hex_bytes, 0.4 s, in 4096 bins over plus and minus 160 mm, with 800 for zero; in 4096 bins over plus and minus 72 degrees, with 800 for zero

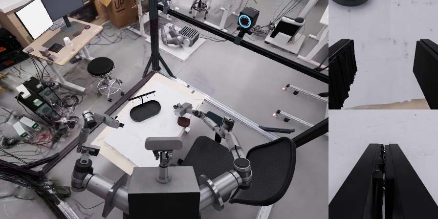R 120 1322 866, -52 60 60, 75 -1 66, 2. L -309 1113 578, 42 87 25, 79 -22 -57, 47. Camera 1348, 1 84 53, 100 -1 0

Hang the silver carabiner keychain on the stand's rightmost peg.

8767D47418007FF801FFF96A8D38B07808768DB6DA
